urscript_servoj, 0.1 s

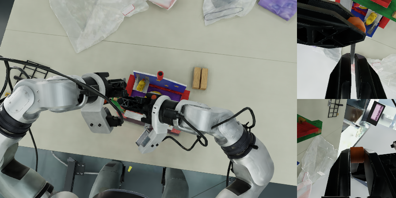R joints -85 -49 38 -5 -4 -32 52, 262 60 282, 15 88 -44, -23 47 85, 14. L joints -123 74 -77 4 -16 -39 -73, 295 71 292, 41 -43 -80, -6 87 -50, 4. Camera 141 -16 837, 24 4 -97, 17 -98 0
servoj([-1.4801, -0.8505, 0.6589, -0.0958, -0.0670, -0.5554, 0.8989]) # right
rq_move(210) # right
servoj([-2.1474, 1.2995, -1.3509, 0.0677, -0.2863, -0.6733, -1.2753]) # left
rq_move(242) # left

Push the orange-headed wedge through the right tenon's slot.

servoj([-1.4827, -0.8506, 0.6581, -0.0953, -0.0635, -0.5530, 0.9017]) # right
rq_move(255) # right
servoj([-2.1478, 1.2990, -1.3515, 0.0679, -0.2864, -0.6735, -1.2740]) # left
rq_move(201) # left
